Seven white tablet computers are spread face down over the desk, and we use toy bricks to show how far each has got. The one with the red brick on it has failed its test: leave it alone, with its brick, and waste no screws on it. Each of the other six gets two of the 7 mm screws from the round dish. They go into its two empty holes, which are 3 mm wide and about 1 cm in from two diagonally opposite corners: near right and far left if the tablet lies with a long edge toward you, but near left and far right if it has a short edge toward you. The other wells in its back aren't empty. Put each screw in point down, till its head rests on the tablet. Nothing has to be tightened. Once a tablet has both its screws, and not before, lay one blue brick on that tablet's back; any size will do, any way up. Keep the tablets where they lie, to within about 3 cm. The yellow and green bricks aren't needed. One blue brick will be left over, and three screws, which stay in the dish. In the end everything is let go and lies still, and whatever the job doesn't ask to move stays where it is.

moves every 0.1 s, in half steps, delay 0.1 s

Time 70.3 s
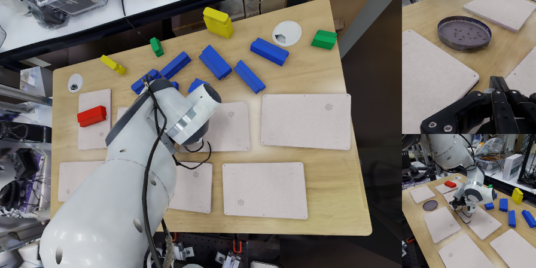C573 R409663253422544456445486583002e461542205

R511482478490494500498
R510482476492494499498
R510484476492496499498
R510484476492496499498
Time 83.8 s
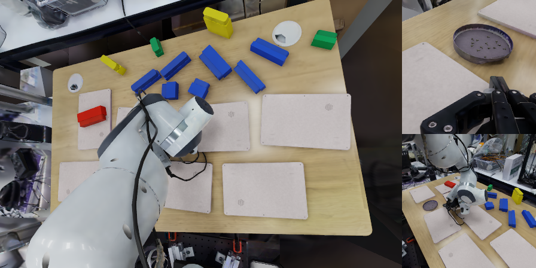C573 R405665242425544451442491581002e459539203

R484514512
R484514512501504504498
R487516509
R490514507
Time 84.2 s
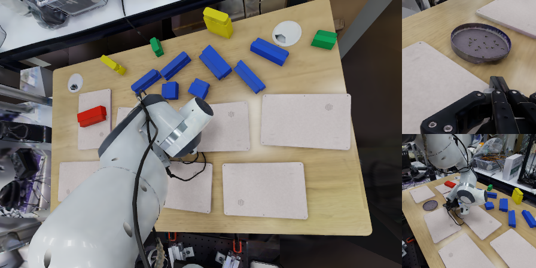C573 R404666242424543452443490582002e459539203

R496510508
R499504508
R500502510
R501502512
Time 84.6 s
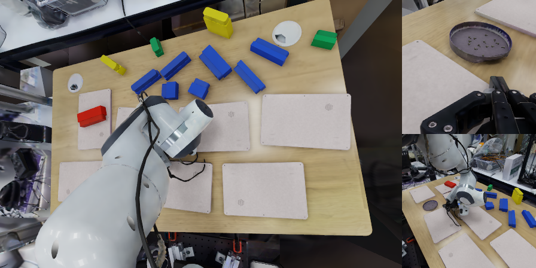C573 R403667242423543452443490582002e459540204

R500502510
R500502510
R501502504
R500502503
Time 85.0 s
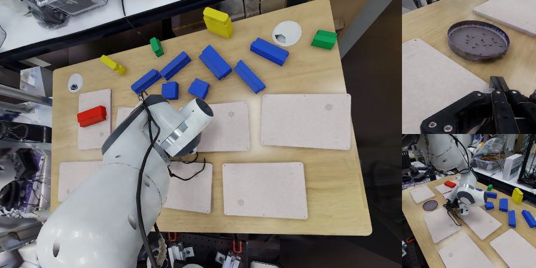C573 R403668243423543453444490582002e459541204

R500502500
hold
hold
R500500497
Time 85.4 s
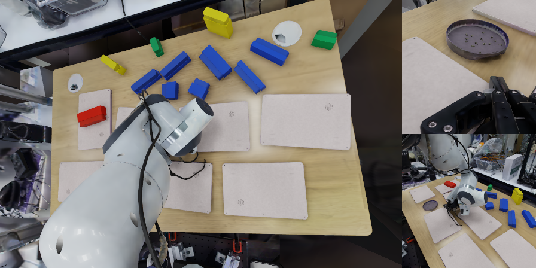C573 R403668243423543453444490582002e459542205

R500502497
hold
hold
R500504497
R500504497
R500504497
R500506497
R500506497
R502506499
R502506499
R502506499
R502506499
R502506499
R502506499
R502506499
R502506499
R500504500
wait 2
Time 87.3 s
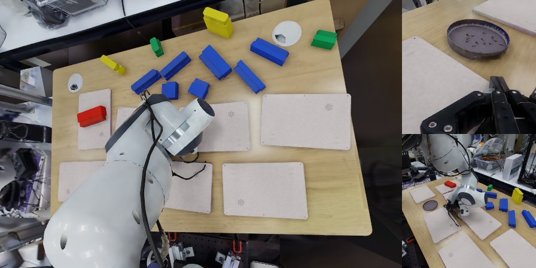C573 R403669243423542452444490582002e459542205

R500500500502500499514
R500496500502500499508
R503494500502498499514
R509494496
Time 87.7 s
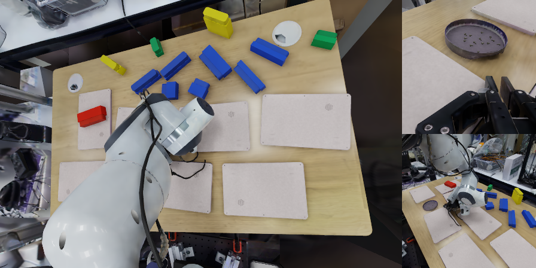C573 R403668244423542453444489582014e459542205

R509494496499498498523
R510494498499498498521
R511494495499498498519
R513494494499498498512
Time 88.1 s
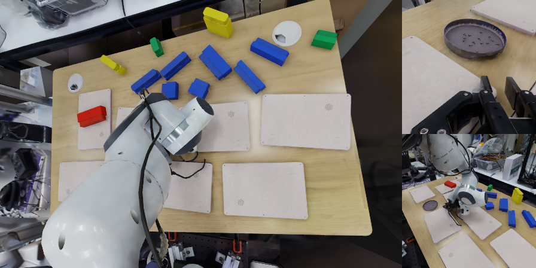C573 R402668244423542453444489582036e459542205

R511494492
R511494492
R511494492
R511494492
R511494492
R511494492
R511494492
R511494492
R511494492
R511494492
R511494492
R511486492503498498500
R511476492506496498500
R508466487520490498500
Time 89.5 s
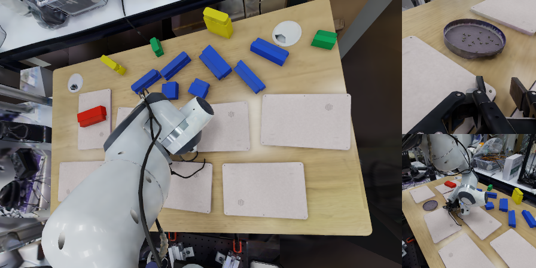C573 R403668244423543453444489582037e459541205

R503456483532484497500
R489448478551476496500
R474442474563470495500
R459444463573460493500
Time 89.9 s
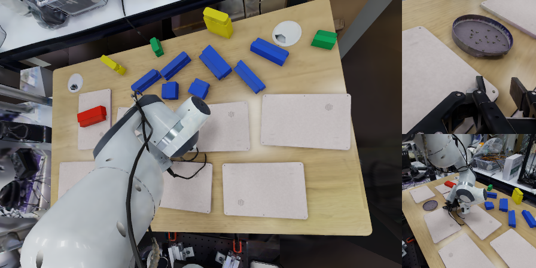C573 R403666243428551454436474572037e456536200

R455448453576454490500
R452454446577448487500
R454460445577446487500
R455466443574442487500
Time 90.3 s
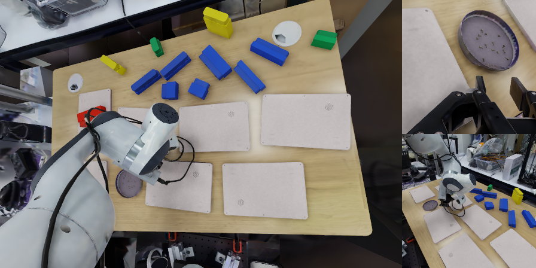C573 R394662237443572461418454535037e448524187

R458472444573438485500
R461476444569434483500
R460480447565432481500
R463482450561430479500
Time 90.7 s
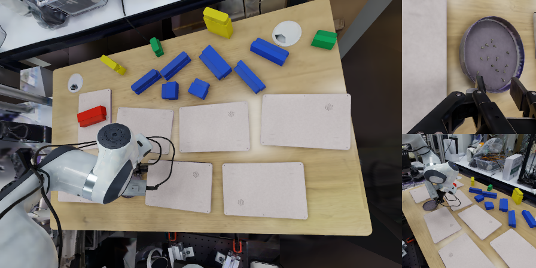C573 R386662231458585469411455495037e441518177

R463484455558428478500
R465488461553428478500
R467490464547428477500
R472492471540432477500
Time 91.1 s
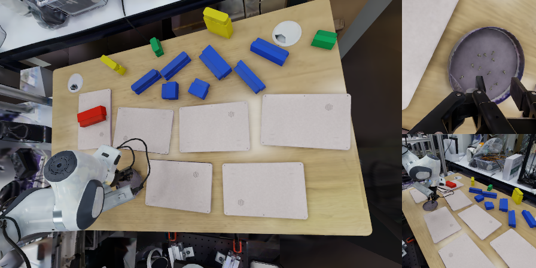C573 R379662225479596481418472450037e436515170

R475496476535438477500
R480498482529448479500
R484500487525456483500
R488502494518468485500
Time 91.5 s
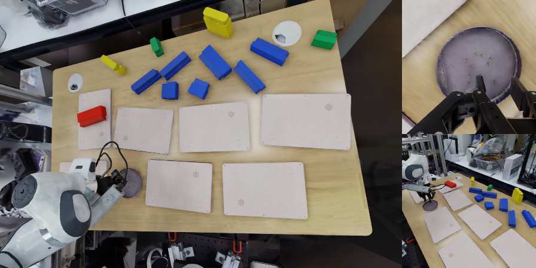C573 R375664221496599491437490423037e433515167

R492504499515476490500
R493506505510484493500
R493508505507490495500
R493506507506496498500
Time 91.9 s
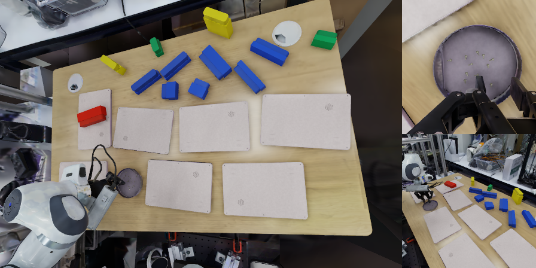C573 R375665220503600496448498415037e432515168

R490506507
R489502508
R489500508
R489498508
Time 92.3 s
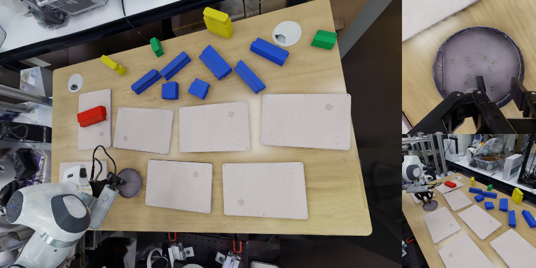C573 R376667220504600497450499414037e431516169

R489496508
R489494508
R489494508
R490494507
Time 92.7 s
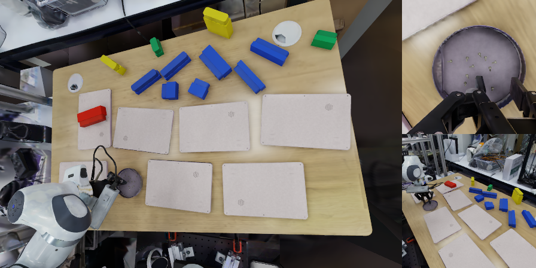C573 R375667221503600498449500414037e431516169

R495496506
R498496504
hold
hold
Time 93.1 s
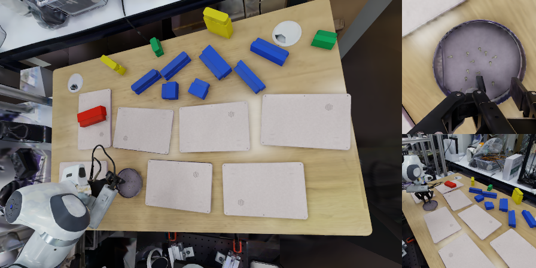C573 R374666221502600498448500415037e431516169

hold
hold
R502500499499498498479
R502502499499498498479
R502504499499498498482
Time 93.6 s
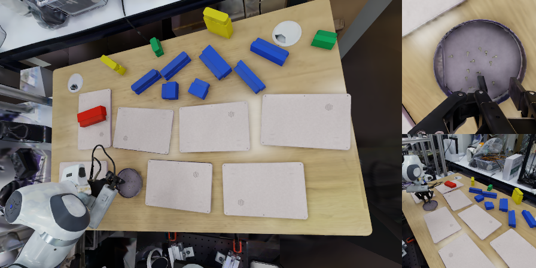C573 R374666221503600498448500415023e431516169

R502506499499498498492
R502508499
R502512499
R500516497
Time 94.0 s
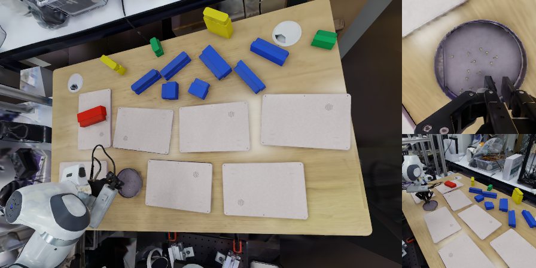C573 R374667221503600498448500414015e431516170

R499518498
R497518500
R496518501
R496516501
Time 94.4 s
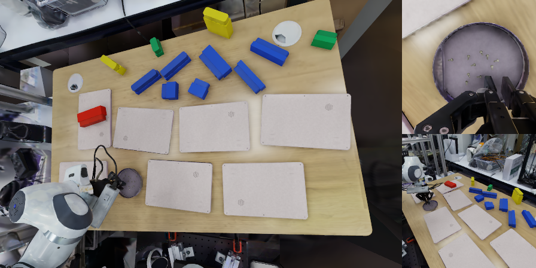C573 R375669221504600498449500414016e430517171

R496516501
R496514501
R496512501
R496510501
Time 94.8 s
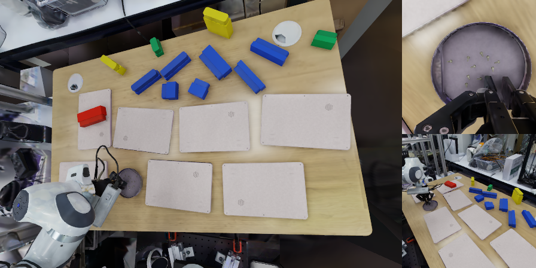C573 R375670221504600498449500414016e430517172

R496508501
R496508501
R496508501
R496508501
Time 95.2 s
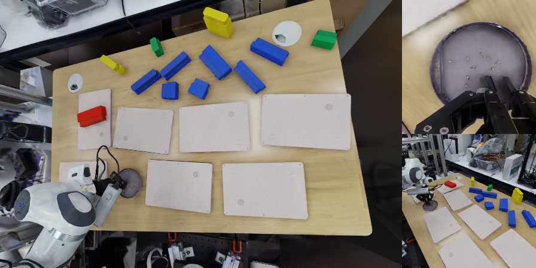C573 R375671221504600498449500414016e430518173

R497508502
R497508502
R497508502
R496508501501500502494
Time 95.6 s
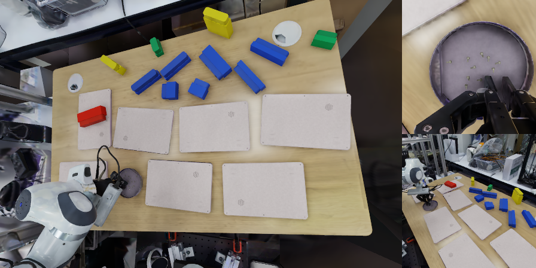C573 R375671221504600498449500414016e430518174

R496508501501500502494
R497508500
R499506498
R499504498
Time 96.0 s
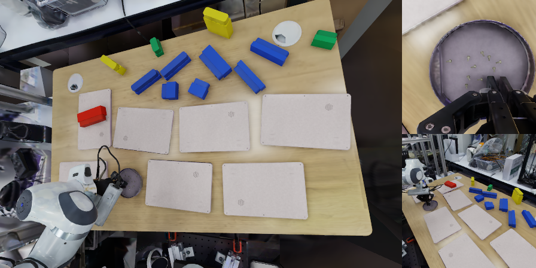C573 R374672221503600499449500414010e429518174

R499504498
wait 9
R499502498498500501490
R499504498498500501490
R500504500498502501493
hold
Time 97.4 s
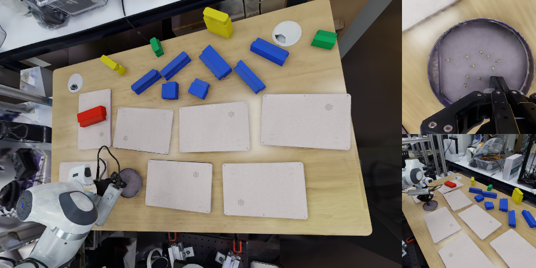C573 R374672221503600499449500414002e429518174

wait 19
R503490500
R503478500
R507458500494510502498
R512438499491514504498
R529420496486524508498
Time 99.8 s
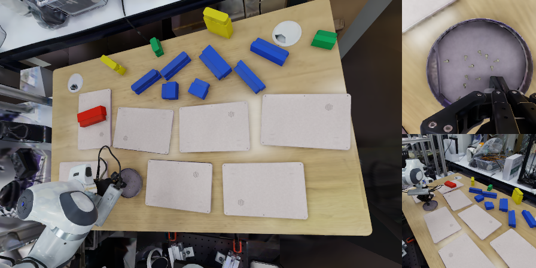C573 R373671221500600496444497417002e430518173

R551408493481532508498
R583406486475542510498
R606410477469550512498
R630418469464556511498
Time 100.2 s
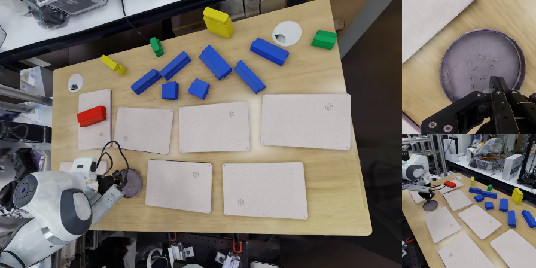C573 R381662222492598485427484434002e435514166

R642426466459560512498
R648436464455560509498
R647444462454560511498
R643452463450558509498
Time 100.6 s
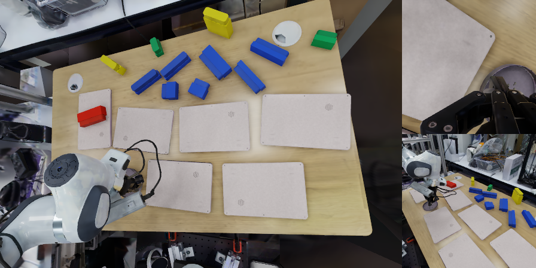C573 R408655219480592466409469471002e442511159

R638458464447558508498
R635462469445558505498
R633468477442558502498
R631476484437554498498
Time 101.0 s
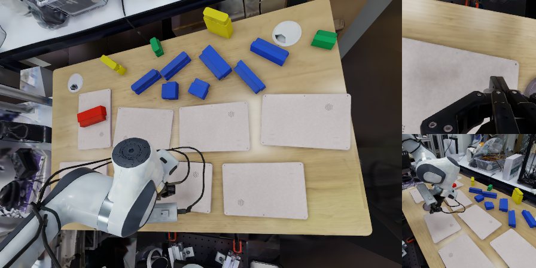C573 R429652215468582454406466504002e448512162

R631484488433552496498
R627494493429550494498
R623500497428548492498
R604508502430542491498
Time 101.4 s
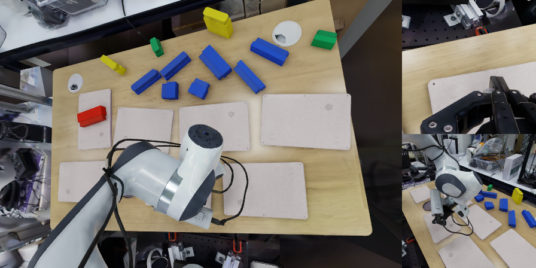C573 R454653211455565439412481544002e459518176

R588512507433536491498
R561514511441528493498
R539512514451520496498
R520508515463514499498
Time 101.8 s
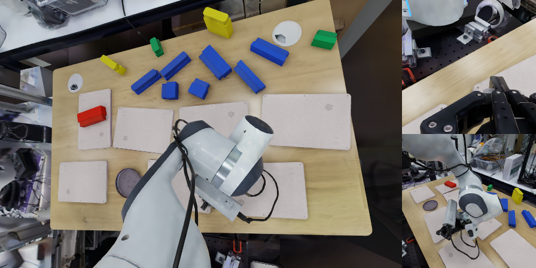C573 R464659210449552432420499559002e466527189

R509502516473508500498
R500494514481504501498
R496486512488502504498
R494478512492502506498
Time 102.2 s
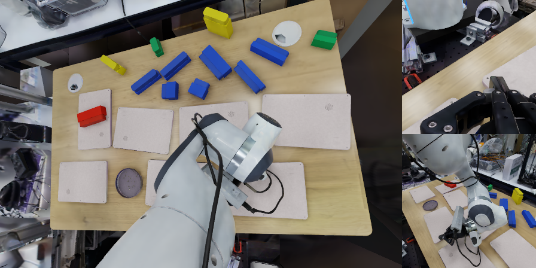C573 R466664210447546428422507562002e469534196

R492474510495500506498
R492470510495500506498
R492468510496500505498
R491466509496500505498
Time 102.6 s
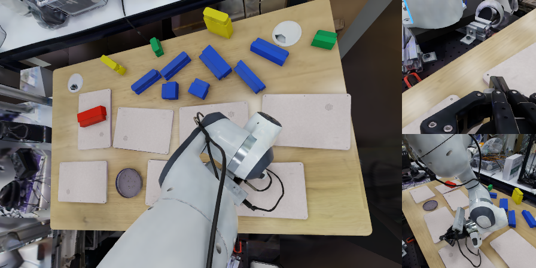C573 R467665210447545428422508562002e470536197

R491466509497500507498
R490466507497500507498
R490466507497500507498
R491470509499500506498
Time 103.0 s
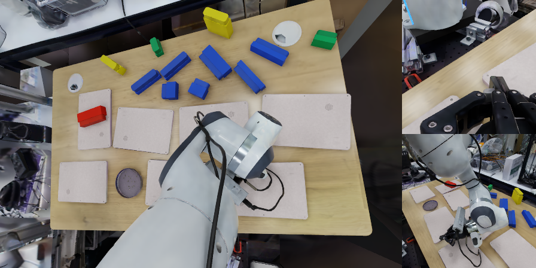C573 R467663211447544427422508562002e470536197

R492478506
R492486503
R493490500
R494494499
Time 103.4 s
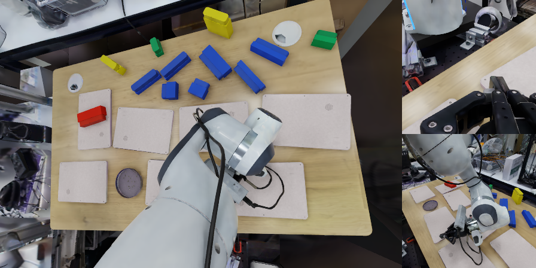C573 R466661212447543427421508561002e470536197

R496496498
R496498498
R498500497
R497500495
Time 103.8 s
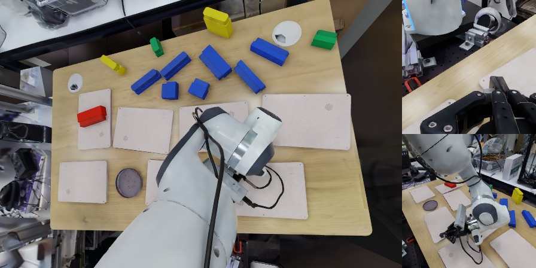C573 R466661212447543427422507562002e470535197

R496502498
R496502501
R497502502
hold
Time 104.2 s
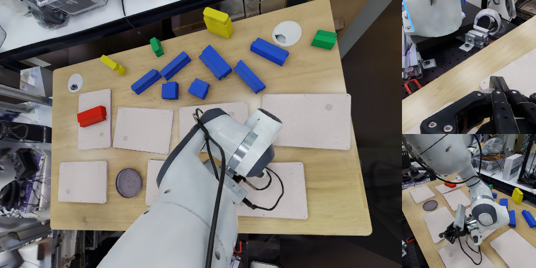C573 R466660211446543427422507562002e470535196

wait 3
R496504491
R492506479
R486508466
R483508458
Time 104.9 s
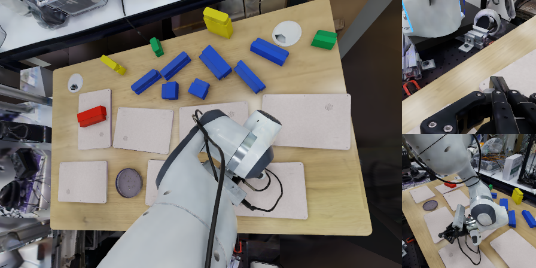C573 R465661209446543428422507562002e470534196

R483510458
R483510463
R488512472
R489512478
